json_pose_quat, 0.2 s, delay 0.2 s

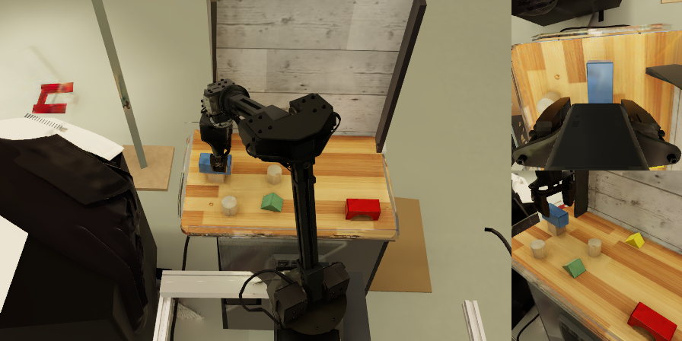R 291 148 80, 0 2 -100, 100 -9 0, 55. Camera -298 70 809, 60 2 -80, 2 -100 0
{"arm": {"position": [0.291, 0.148, 0.080], "rotation": [0.007, -0.738, -0.675, -0.009], "gripper": 0.055}}

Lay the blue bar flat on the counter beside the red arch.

{"arm": {"position": [0.289, 0.151, 0.080], "rotation": [0.005, -0.735, -0.679, -0.003], "gripper": 0.056}}
